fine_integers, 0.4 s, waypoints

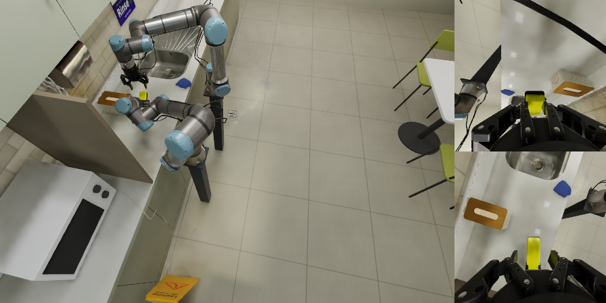R 373 73 309, -1 -1 -100, -95 -32 1, 79. L 351 134 253, 22 -67 -71, 95 32 0, 33. Camera -353 928 1293, 10 -47 -87, -98 -21 0
37282,7278,30934,25510,-18210,-20,7920,35081,13392,25281,14240,19837,-5893,3325

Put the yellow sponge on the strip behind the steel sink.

37283,7277,30955,25511,-18212,-20,7924,35246,12875,25290,14221,19860,-5864,4
